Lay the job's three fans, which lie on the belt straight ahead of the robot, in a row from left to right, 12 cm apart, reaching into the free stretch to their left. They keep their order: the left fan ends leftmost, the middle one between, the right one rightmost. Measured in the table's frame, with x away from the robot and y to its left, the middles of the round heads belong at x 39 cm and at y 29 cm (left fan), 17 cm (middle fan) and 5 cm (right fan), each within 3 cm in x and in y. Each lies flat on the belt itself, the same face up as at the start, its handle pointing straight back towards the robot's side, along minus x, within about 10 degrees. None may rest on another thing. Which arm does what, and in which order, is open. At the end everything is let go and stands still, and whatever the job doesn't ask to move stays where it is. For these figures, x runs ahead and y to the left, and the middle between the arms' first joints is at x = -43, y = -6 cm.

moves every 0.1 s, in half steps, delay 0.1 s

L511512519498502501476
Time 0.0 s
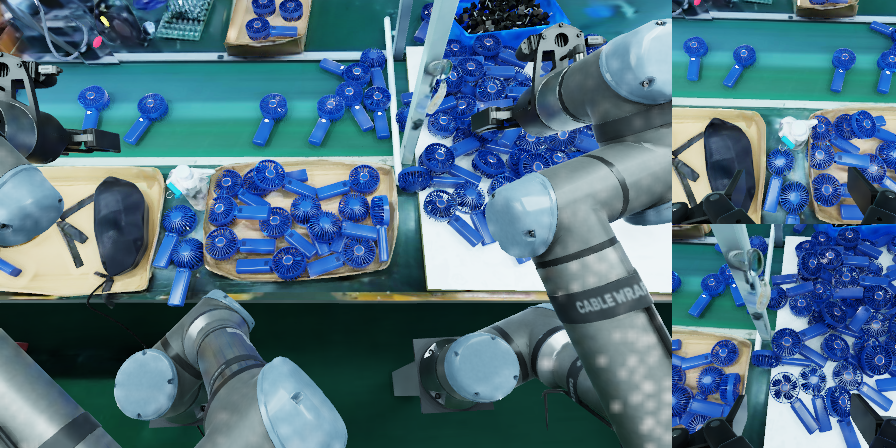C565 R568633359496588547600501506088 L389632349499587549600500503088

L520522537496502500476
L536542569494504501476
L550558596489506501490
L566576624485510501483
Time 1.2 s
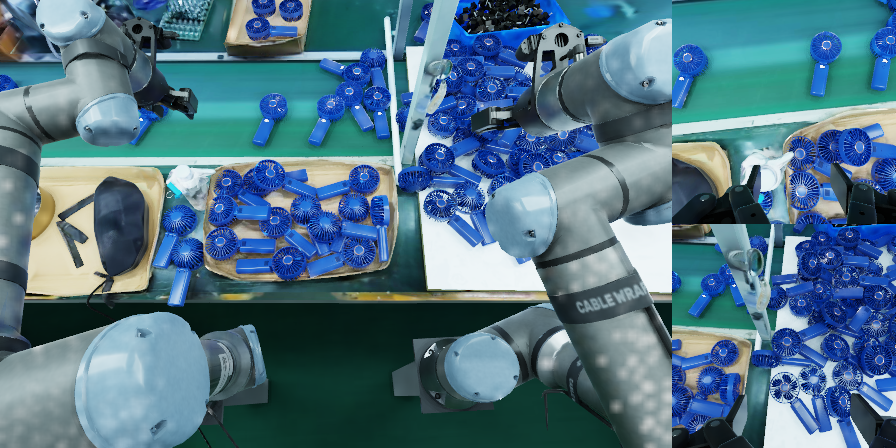C565 R568633359496588547600501506088 L412658393502596528599502488064

L592622664469522506500
L588634657469522506500
L586642652471520505500
L581654643471518505500
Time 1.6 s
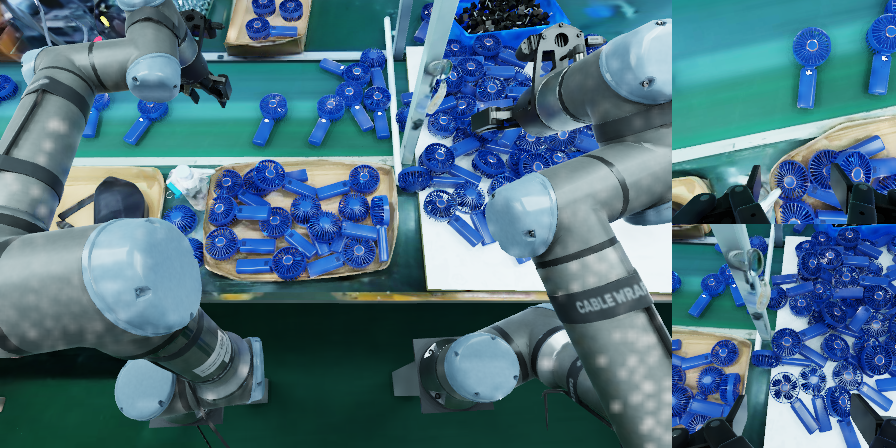C565 R568633359496588547600501506088 L423673413501599515598502479064

L577662636472518504500
L569670626477516504500
L565676617479514503500
L556670602486510503500
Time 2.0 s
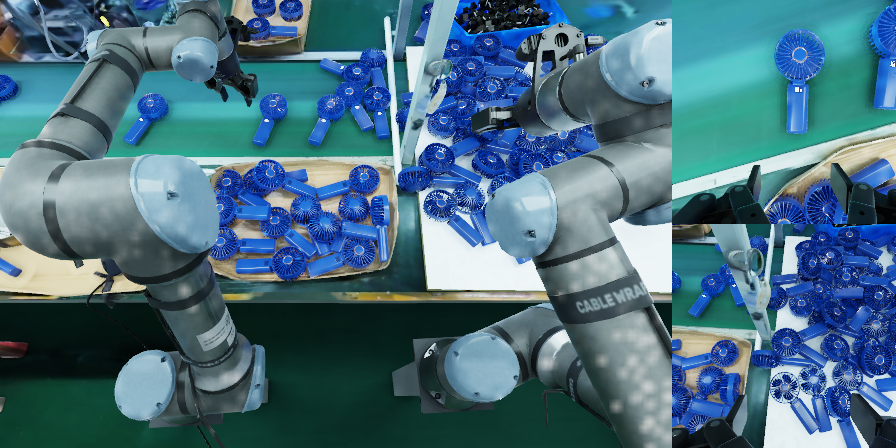C565 R568633359496588547600501506088 L432692429501600504596501472064

L548662588489508501500
L538638568494504501500
L530616554
L519580535
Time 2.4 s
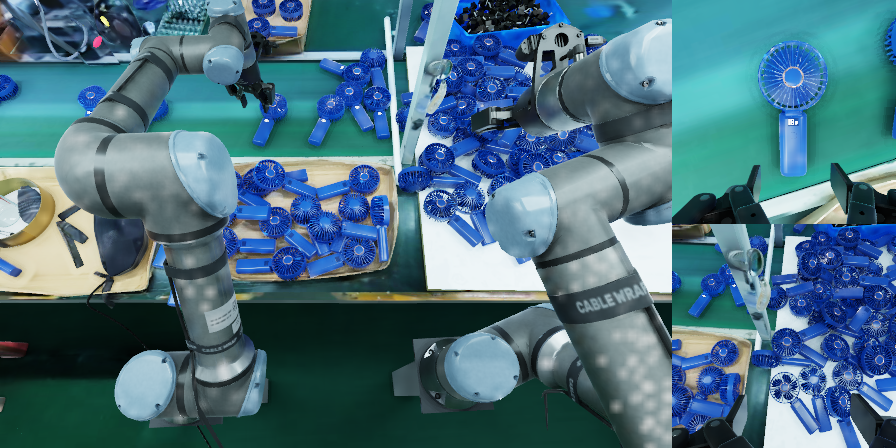C565 R568633359496588547600501506088 L437710439500600500595500469064

L513550523
L507528512
L504514507
L502506504
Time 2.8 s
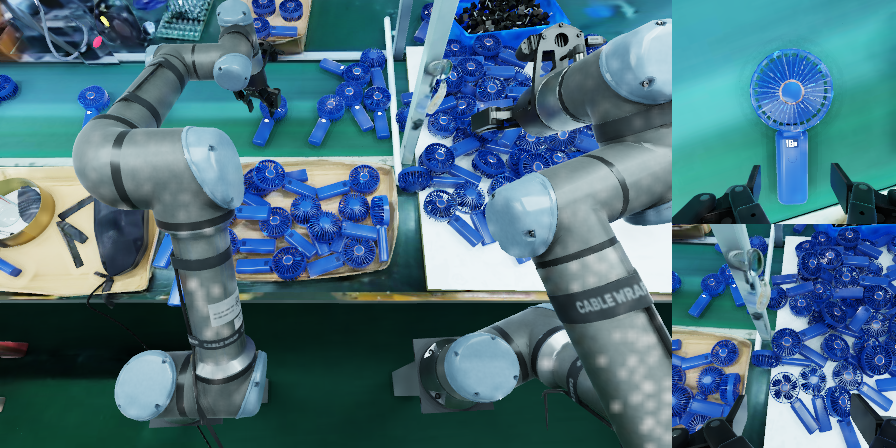C565 R568633359496588547600501506088 L438716442500600500595500469064

L501504502
hold
hold
hold
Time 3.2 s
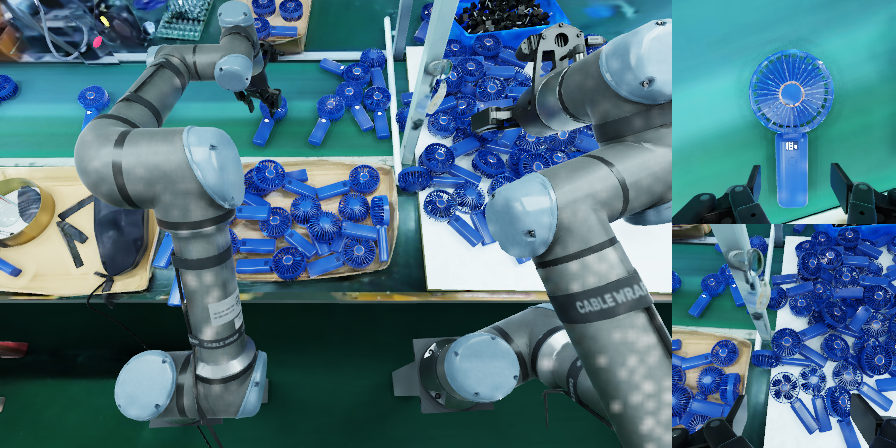C565 R568633359496588547600501506088 L439717442500600500595500469064

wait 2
L500520504
L503542510
L501572511
L503592510
L501592506
L502582504
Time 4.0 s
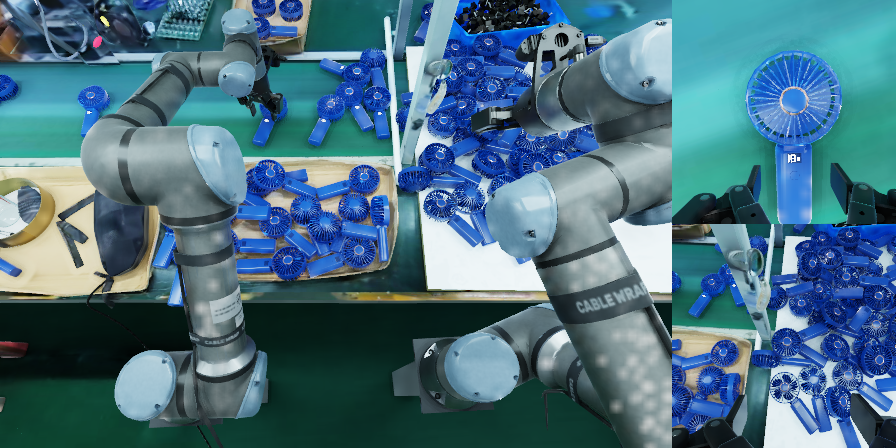C565 R568633359496588547600501506088 L439725444500600500595500469064

L501558502500500500460
L500536500500500500460
L500520500500500500460
L501510497
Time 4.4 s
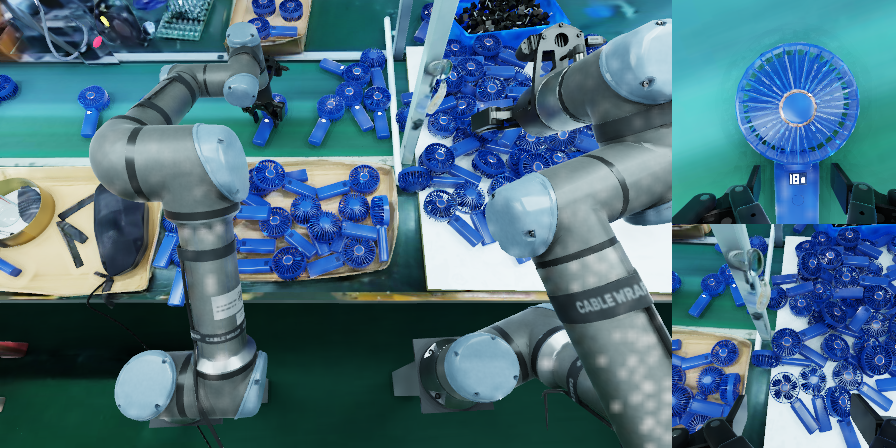C565 R568633359496588547600501506088 L439732444500600500595500469055

L501506497500500500460
L501504497500500500461
L501502497500500500468
L500500500500500500468
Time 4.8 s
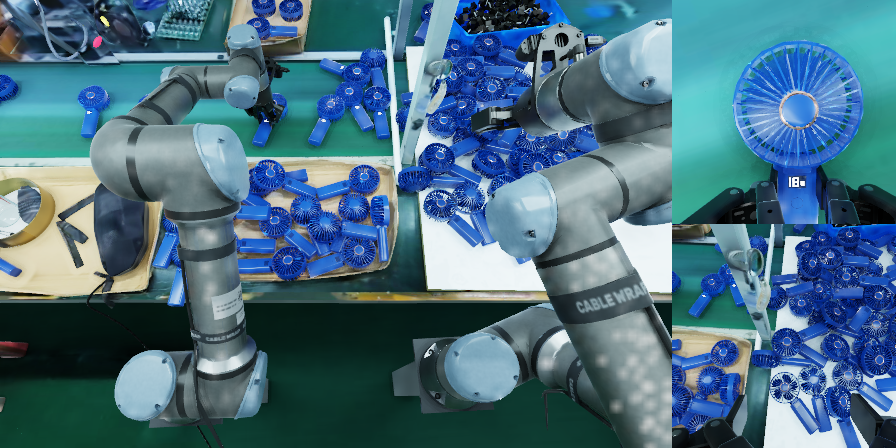C565 R568633359496588547600501506088 L439733444500600500595500469033

L500488500500500500468
L500474500
L497450499
L493426499
L485416501
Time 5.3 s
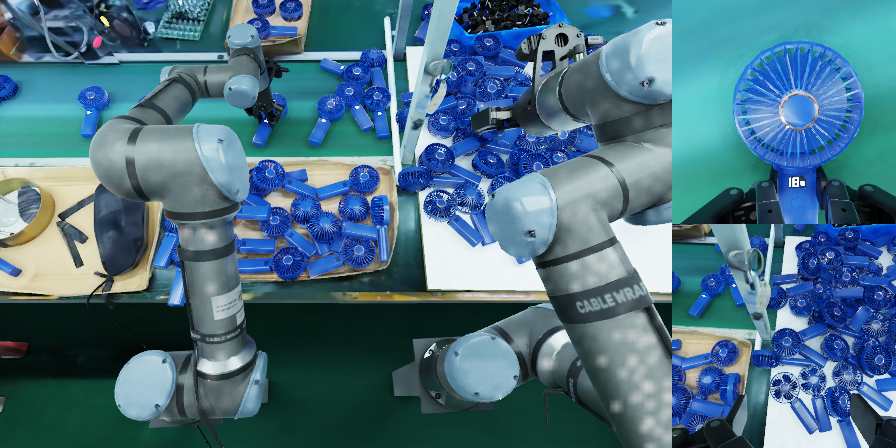C565 R568633359496588547600501506088 L439730443500600500595500469033

L476418502
L479436503
L483454502
L490470503
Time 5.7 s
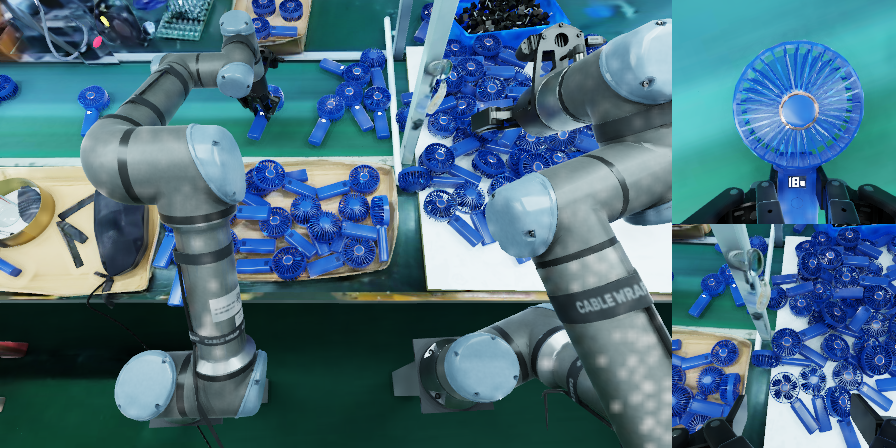C565 R568633359496588547600501506088 L437722443500600500595500469033

L494480501
L496486502
L498490501
L498494501
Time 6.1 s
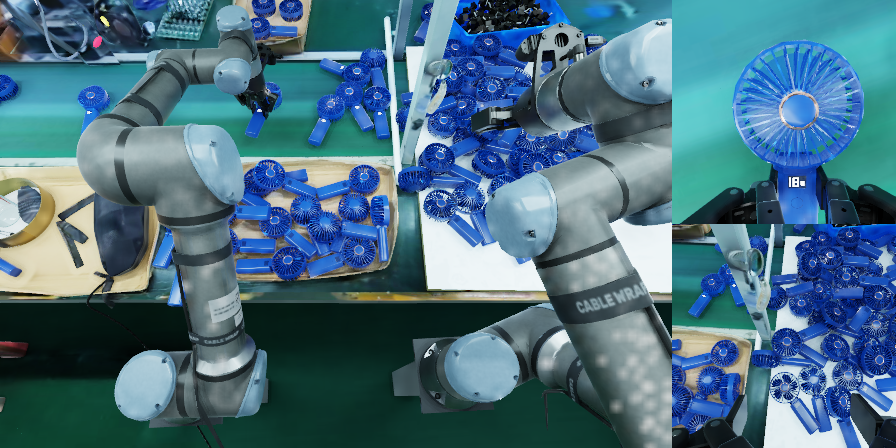C565 R568633359496588547600501506088 L436720444500600500595500469033

hold
hold
hold
hold
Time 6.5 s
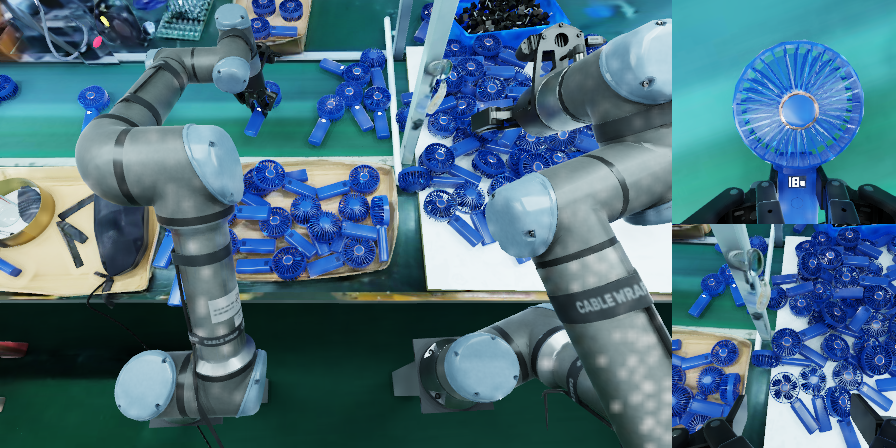C565 R568633359496588547600501506087 L436719444500600500595500469033

hold
L481502499500498500490
L461502499500494500490
L426500498500486500490
L398498497500478500490
L364498497500466500490
L341496496500458500490
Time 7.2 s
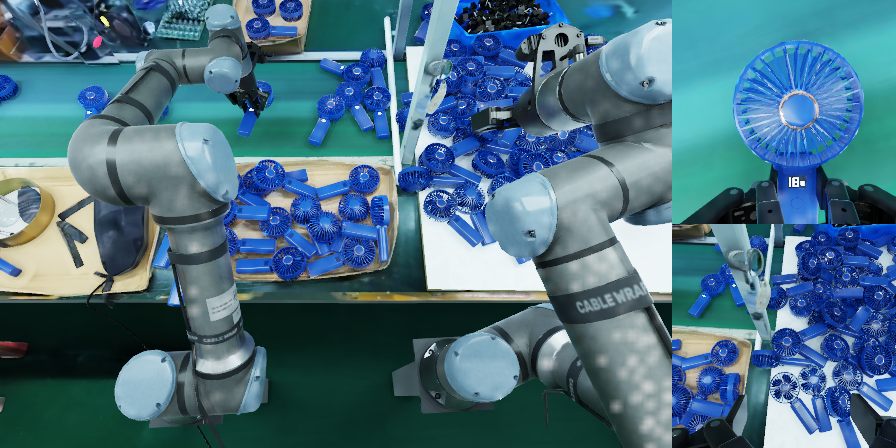C565 R568633359496588547600501506087 L426719444500600500597500475033

L322496495500452500490
L310496495500448500490
L317514495500454500490
L328532494500462500490
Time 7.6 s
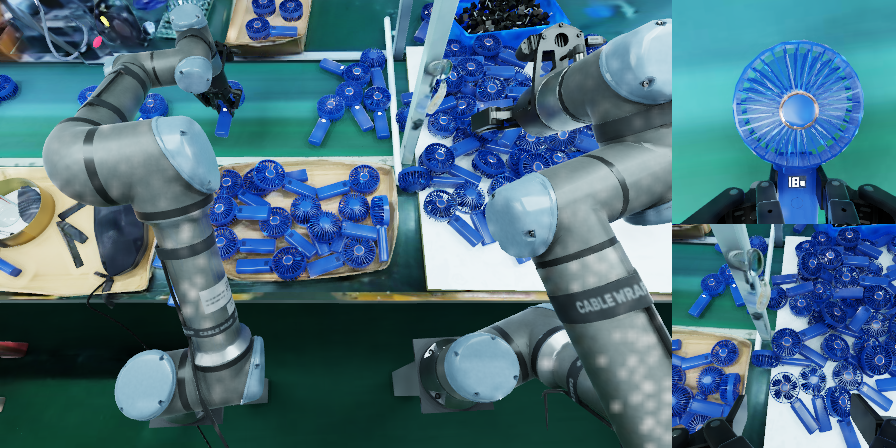C565 R568633359496588547600501506087 L405719443500600500600500495033

L367558495500474500490
L406580495499484498490
L443582495497492499490
L469574497
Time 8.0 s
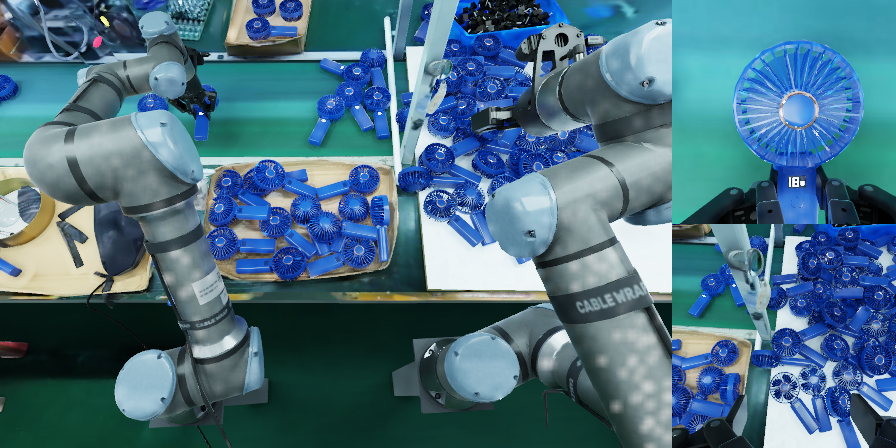C565 R568633359496588547600501506087 L389725443500600501600500505033

L485556497
L494540497
L496526497500498500531
L499518498500500500531
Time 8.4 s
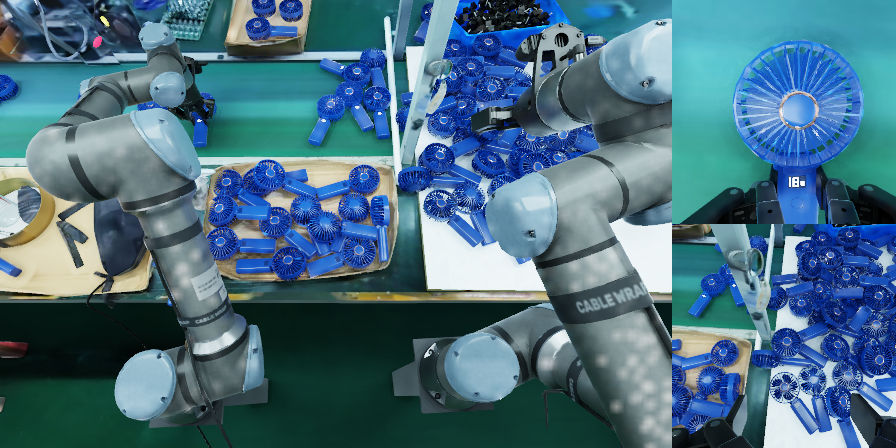C565 R568633359496588547600501506087 L388731443500600500600500506033

L499512498500500500531
L499510498500500500531
L501508497500500500531
L501506497499500498514
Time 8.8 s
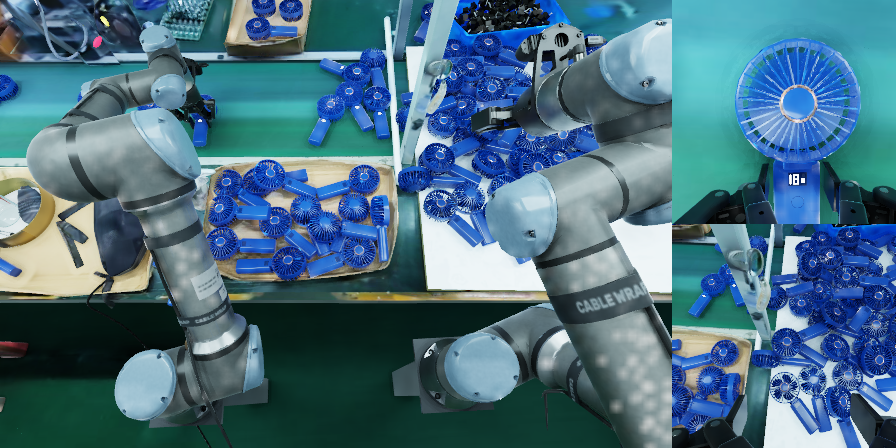C565 R568633359496588547600501506087 L388732443500600501600500506063

L501504497
hold
hold
hold
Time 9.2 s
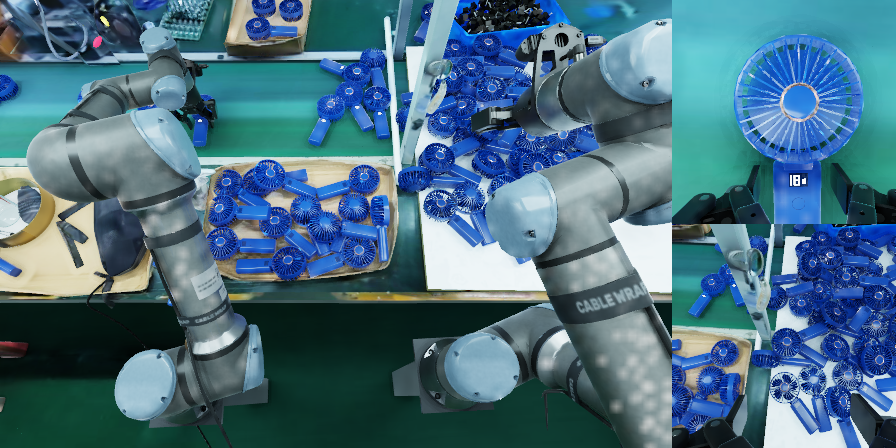C565 R568633359496588547600501506087 L388733443500600500600500506063

hold
L501478502
L499458503
L504420503
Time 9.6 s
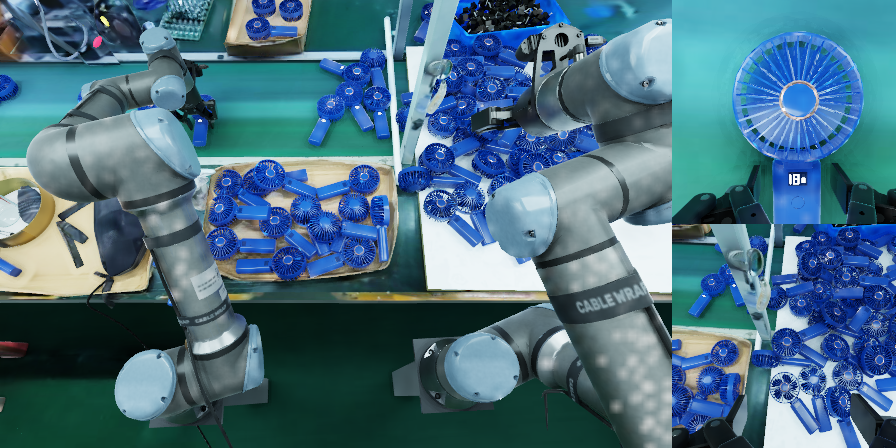C565 R568633359496588547600501506087 L388732442501600499600499506063

L506386503
L551378502501502502500
L596382500501504502500
L648414499501512502500
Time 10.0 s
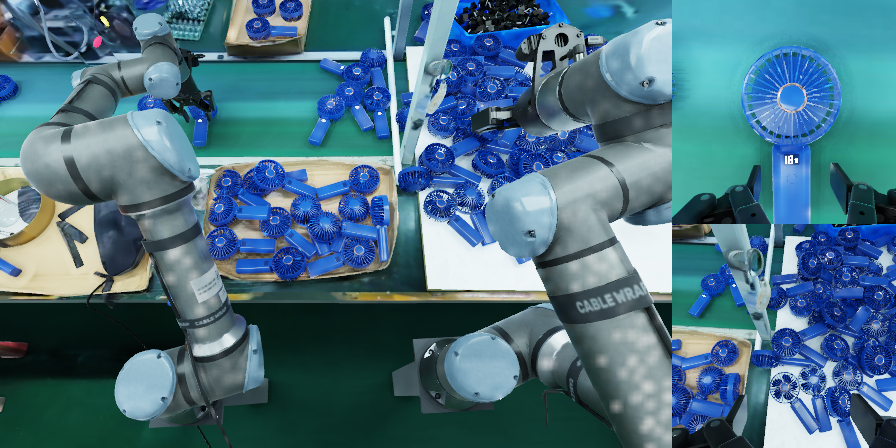C565 R568633359496588547600501506087 L391720443501600499600499506063

L683446497501520502500
L706472497501528502500
L716490495501534502500
L724498496501540502500
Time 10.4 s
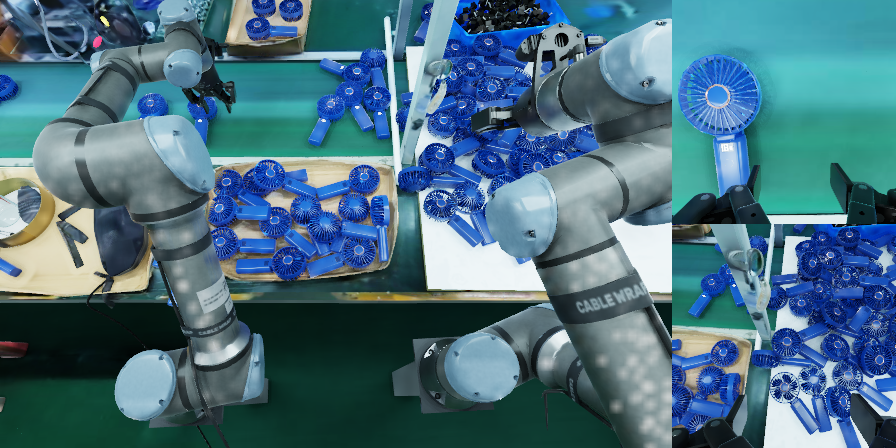C565 R568633359496588547600501506087 L413715442500600499600500497063

L725502495503542501500
L728506496501544502500
L729510493500544500500
L727510494500542500500
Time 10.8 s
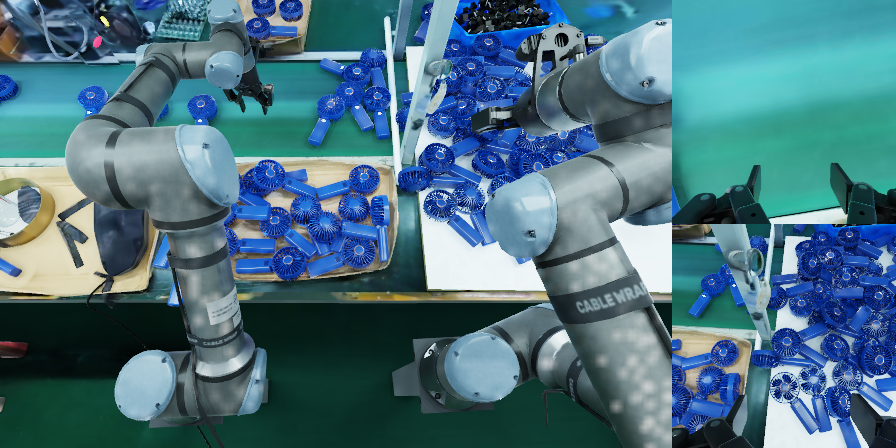C565 R568633359496588547600501506087 L437715442500600500598500482063

L724510493500540500500
L708510493500532500500
L691510495500526500500
L657508496500518500500
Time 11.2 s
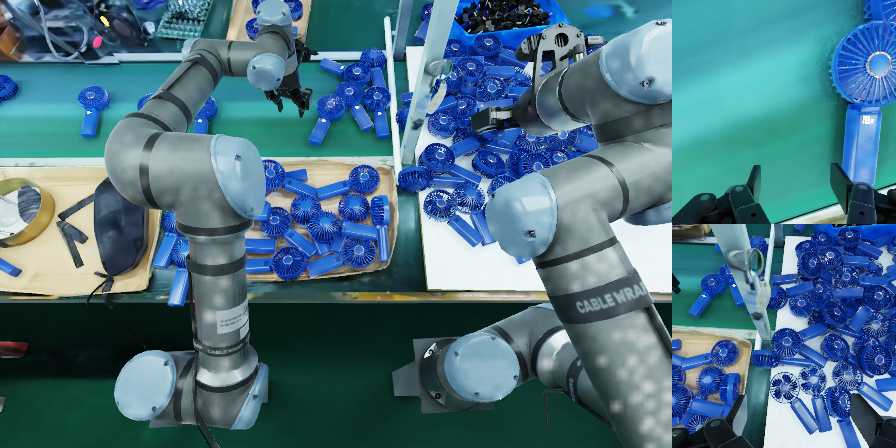C565 R568633359496588547600501506087 L463716441500600500594500466063

L626506497500510500500
L585504497
L554502498
L530500500
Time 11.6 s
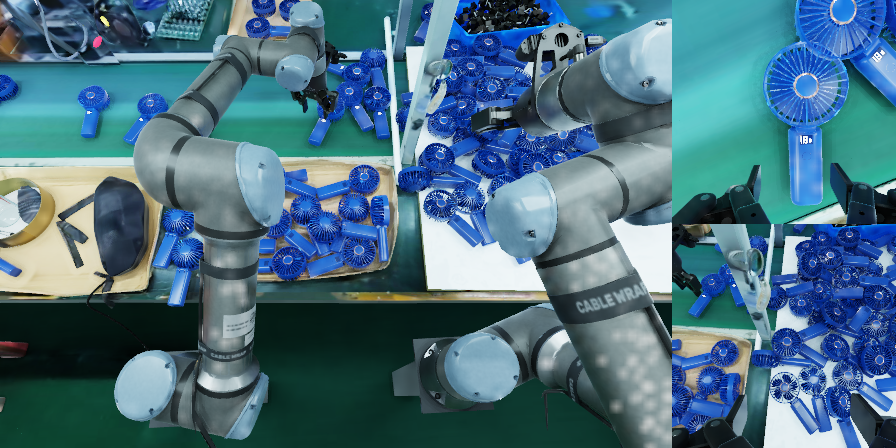C565 R568633359496588547600501506087 L480717441500600499592500460063

L516500500
L507498501
L504498500
hold
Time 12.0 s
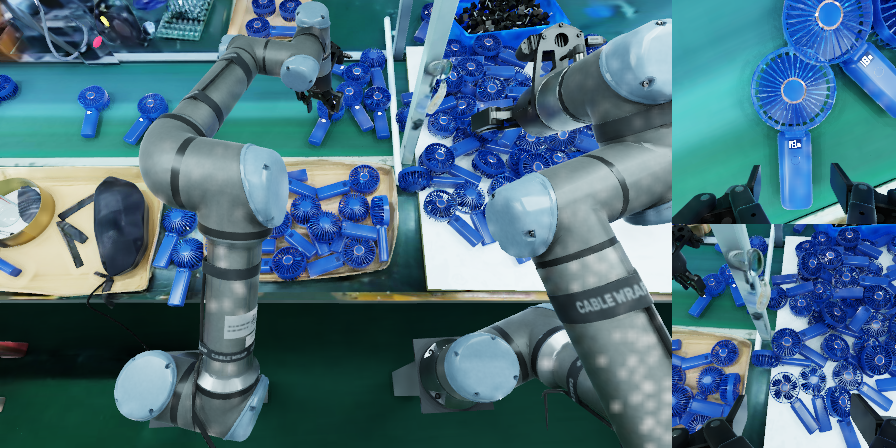C565 R568633359496588547600501506087 L482717441500600499592500460063

hold
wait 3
L502520508
L507542512502496499500
L508570514
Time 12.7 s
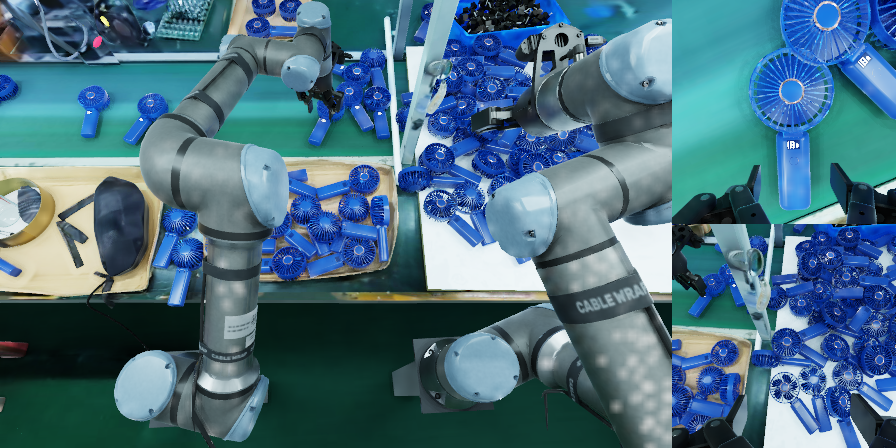C565 R568633359496588547600501506087 L482718441500600500592500460063

L509592513
L507592508
L505584504
L503560501498500501460
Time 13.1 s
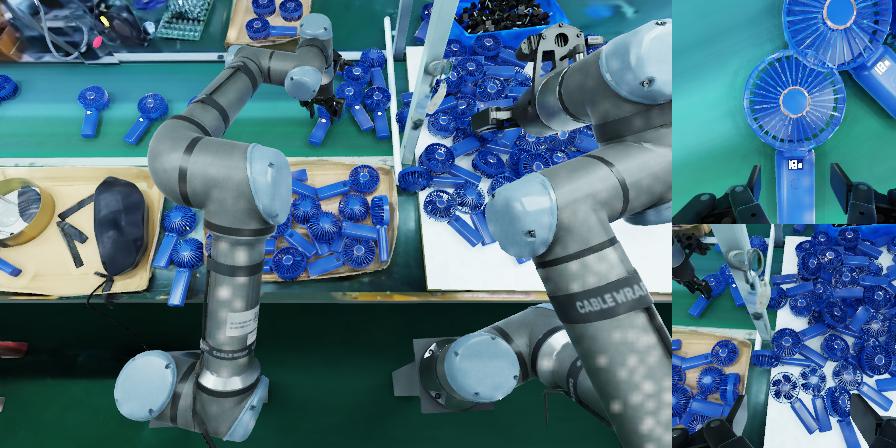C565 R568633359496588547600501506087 L483728443500600500592500462063

L502538499498500501460
L502522499498500501460
L499512498
L500508500500500500460
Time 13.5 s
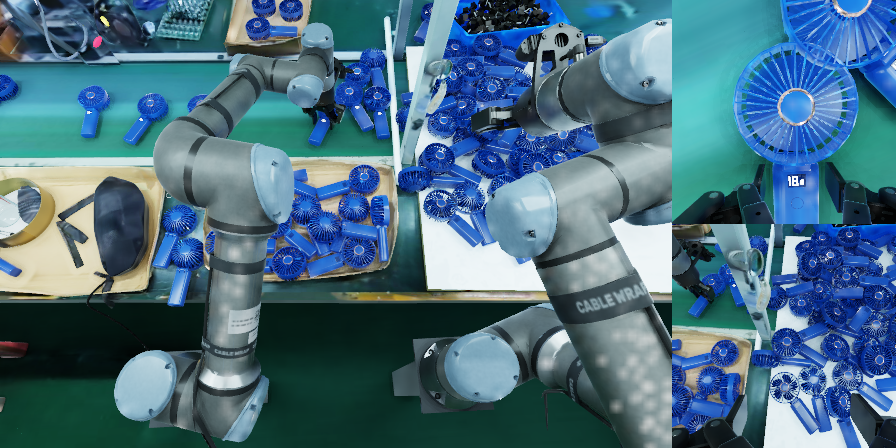C565 R568633359496588547600501506087 L483732443500600500592500462040

L500504500500500500461
L500504500500500500468
L500504500500500500468
L499490498500500500468
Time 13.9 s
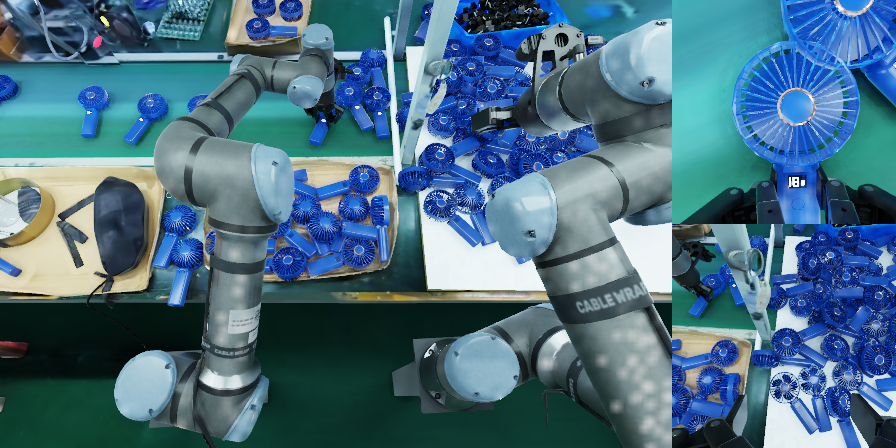C565 R568633359496588547600501506087 L483732443500600500592500462033

L499478498
L495452498
L492428498
L485418501
L477420504
L479440503
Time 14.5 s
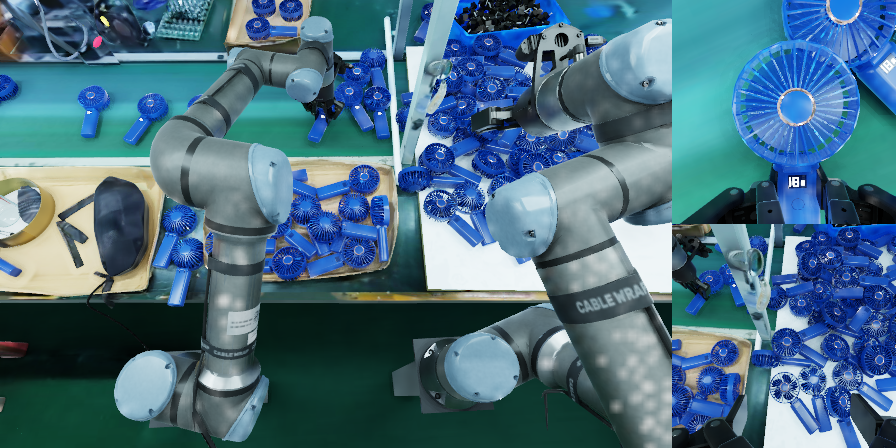C565 R568633359496588547600501506087 L483726443500600500592500462033

L483458502
L489472501
L494482501
L496488502
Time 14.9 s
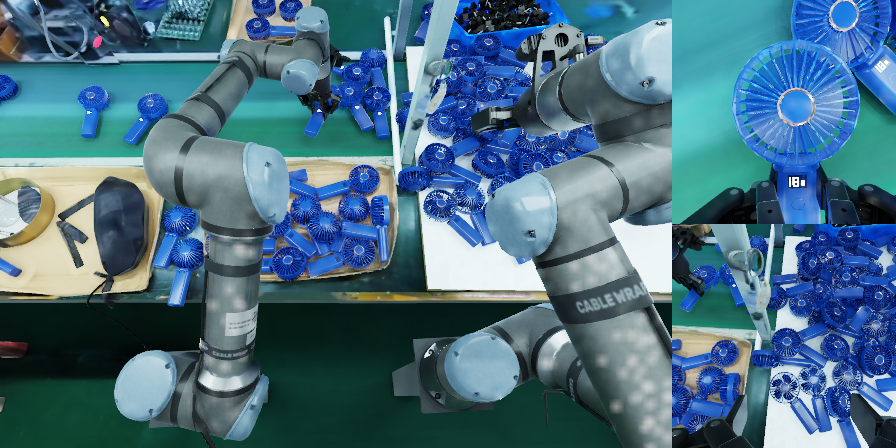C565 R568633359496588547600501506087 L481721443500600500592500462033

L498492501
L498494501
hold
hold
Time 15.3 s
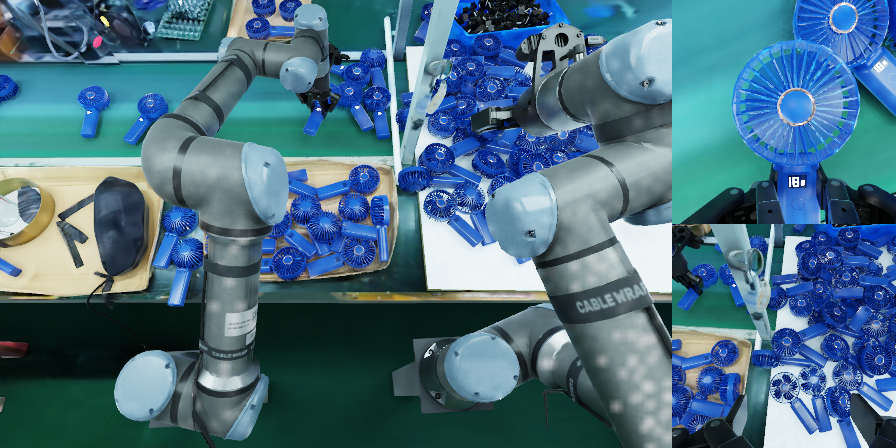C565 R568633359496588547600501506087 L480720443500600500592500462033

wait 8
L479502500500498500490
L459502500500494500490
L422502499500488500490
L394496501500480500490
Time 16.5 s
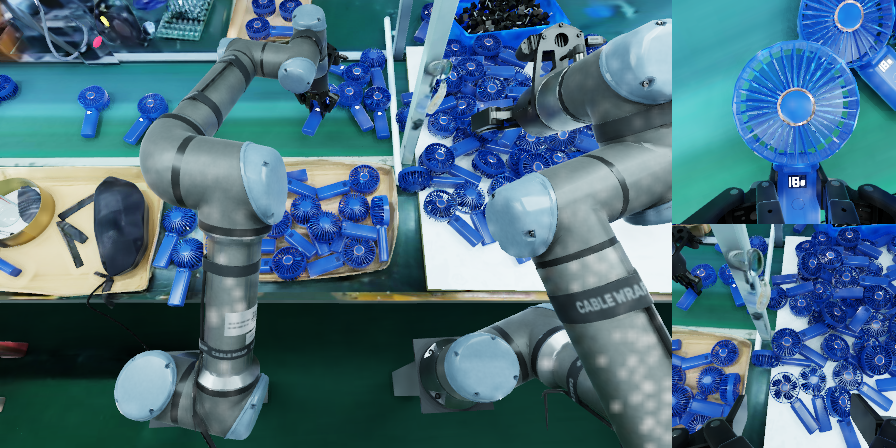C565 R568633359496588547600501506087 L477720443500600500593500463033

L360494502500470500490
L334494502500462500490
L317492503500456500490
L305492502500452500490
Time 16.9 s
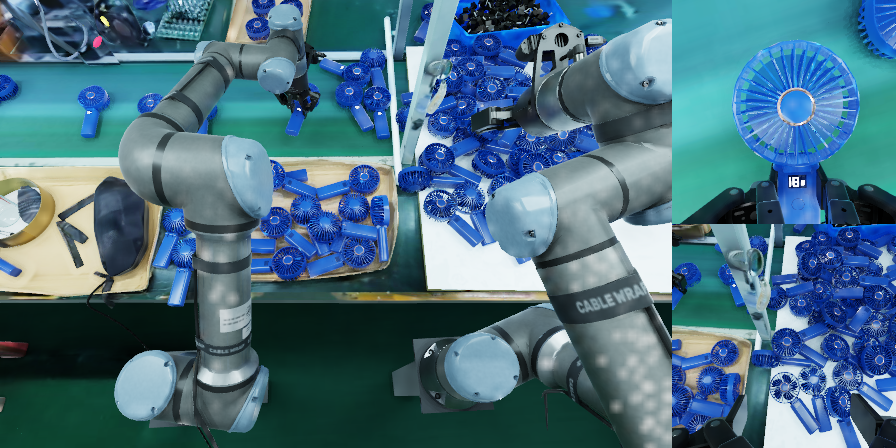C565 R568633359496588547600501506087 L460720443500600500597500475033

L299492503500452500490
L296492503500452500490
L307508501500460500490
L317524500500470500490
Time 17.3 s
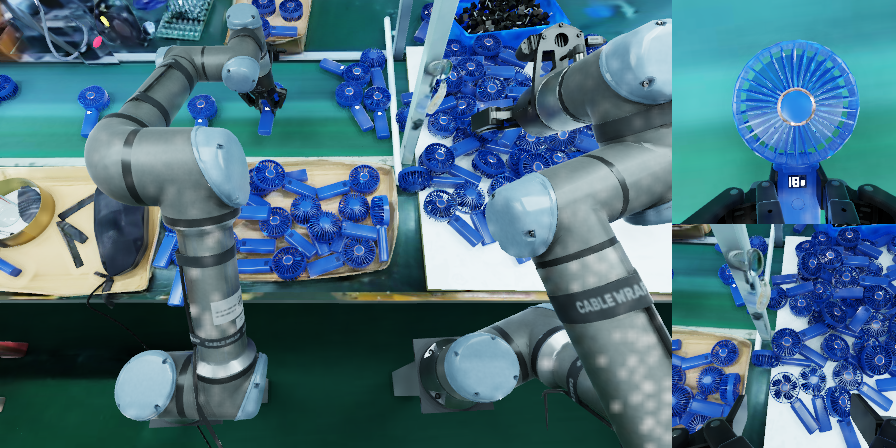C565 R568633359496588547600501506087 L436720444500600500600500495033

L359550500500480500490
L397570500500488500490
L436572499500494500490
L462572498
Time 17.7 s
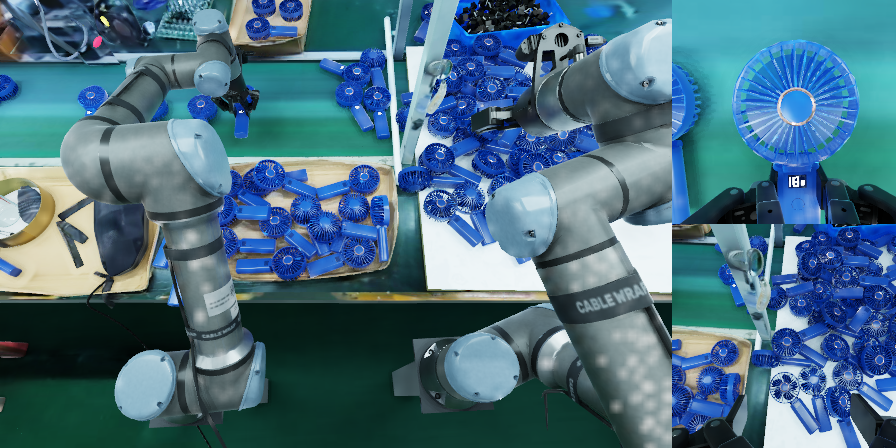C565 R568633359496588547600501506087 L420725444500600500600500503033

L481554499
L490536499
L495522498500500500531
L497514499500500500531
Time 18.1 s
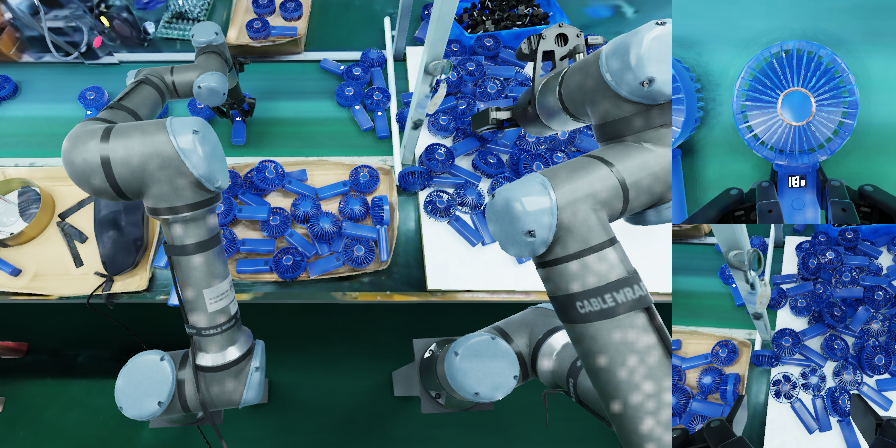C565 R568633359496588547600501506087 L418731444500600500600500504033

L499508498500500500531
L499506498500500500531
L499504498500500500531
L499502498500500500515
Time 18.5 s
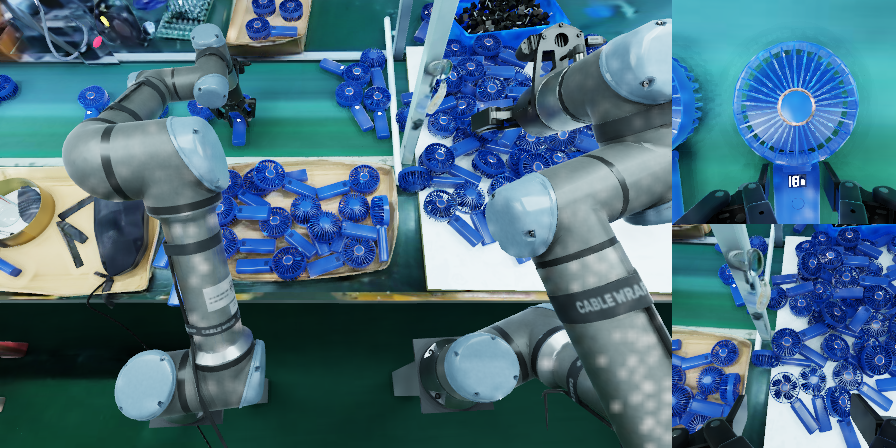C565 R568633359496588547600501506087 L418732444500600500600500504063

hold
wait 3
L500480500
L501460502
L504422500
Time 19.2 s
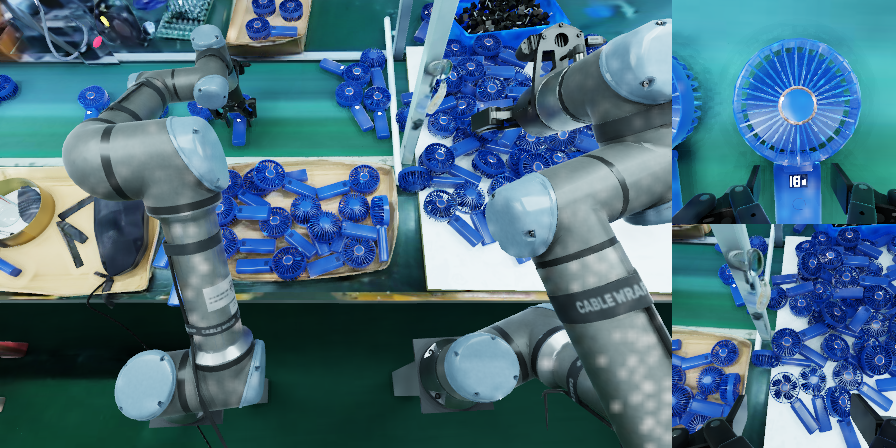C565 R568633359496588547600501506087 L417732443500600500600500504064

L508386502
L554382502
L598386503500496500500
L649418505503490501500
